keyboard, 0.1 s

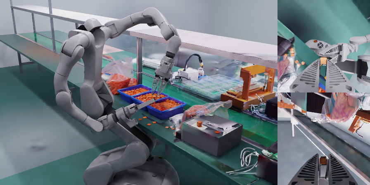R 84 667 1685, 89 -46 -1, 14 26 95, 31. L 100 628 1693, -35 93 -16, -92 -31 23, 20. Camera 869, 0 34 94, 100 0 0

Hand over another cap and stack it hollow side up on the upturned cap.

R> r5 w1 z2 L> x3
